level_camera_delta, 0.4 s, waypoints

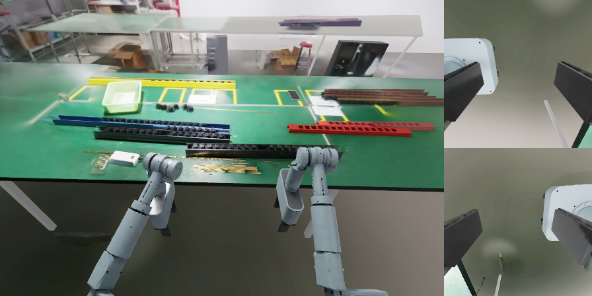R 218 696 409, 0 100 1, -4 1 -100, 88. L -187 715 401, 0 100 -1, 4 1 100, 88. Base. Camera 871, 1 66 75, 100 -1 0

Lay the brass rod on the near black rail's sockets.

R500500500 L500500500500500500500 B521500500
